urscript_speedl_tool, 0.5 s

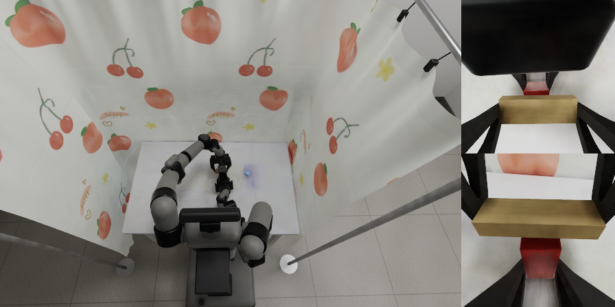R -32 1345 610, -17 36 92, 98 0 19, 28. L -36 1284 626, 4 95 -31, -99 0 -14, 71. Camera 1370, 1 87 50, 100 -1 0

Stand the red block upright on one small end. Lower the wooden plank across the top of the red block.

speedl(in_tool([0.000, -0.001, 0.000, 0.00, 0.00, 0.00]), a=5) # right
rq_move(206) # right
speedl(in_tool([0.008, -0.005, 0.013, 0.00, 0.00, 0.00]), a=5) # left
rq_move(84) # left
